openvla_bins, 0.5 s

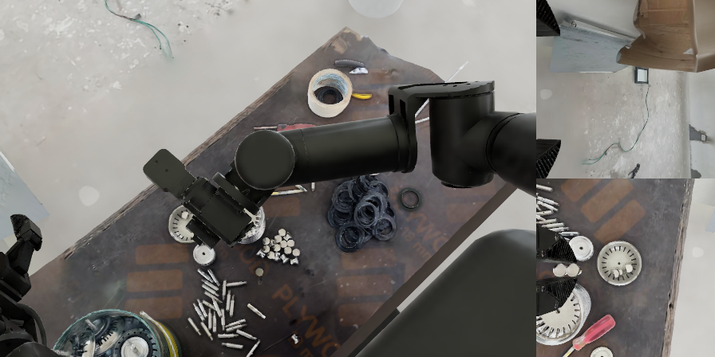R -105 90 874, -16 19 97, 63 -73 25, 15. L -450 95 754, -51 -43 74, 78 -59 20, 105. Camera 995, 0 -31 -95

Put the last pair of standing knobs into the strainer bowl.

95 129 164 136 120 127 0 128 128 128 128 128 128 255
